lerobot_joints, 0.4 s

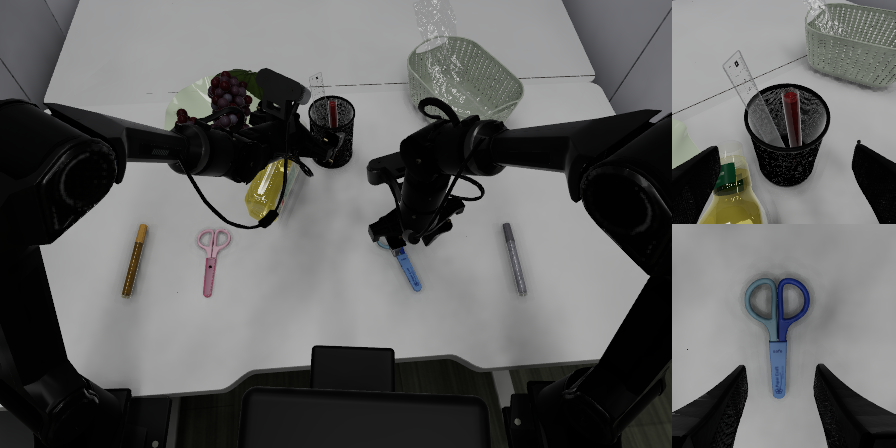R joints 36 108 -58 0 47 14, 257 -127 60, 1 0 -100, 35 -94 1, 49. L joints -33 115 -61 -2 -19 3, 444 29 123, 73 -46 -50, -53 -85 -1, 99. Camera -114 -1 697, 54 -1 -84, -1 -100 1
{"right_j1.pos": 36.5, "right_j2.pos": 107.6, "right_j3.pos": -58.0, "right_j4.pos": 0.2, "right_j5.pos": 47.4, "right_j6.pos": 13.8, "right_grip.pos": 49, "left_j1.pos": -33.3, "left_j2.pos": 114.5, "left_j3.pos": -61.3, "left_j4.pos": -2.1, "left_j5.pos": -18.9, "left_j6.pos": 3.1, "left_grip.pos": 99}

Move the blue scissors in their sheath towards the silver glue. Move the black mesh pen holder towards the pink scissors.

{"right_j1.pos": 36.8, "right_j2.pos": 113.1, "right_j3.pos": -56.6, "right_j4.pos": 0.3, "right_j5.pos": 40.4, "right_j6.pos": 14.0, "right_grip.pos": 38, "left_j1.pos": -33.4, "left_j2.pos": 121.0, "left_j3.pos": -69.5, "left_j4.pos": -2.5, "left_j5.pos": -17.2, "left_j6.pos": 3.6, "left_grip.pos": 100}
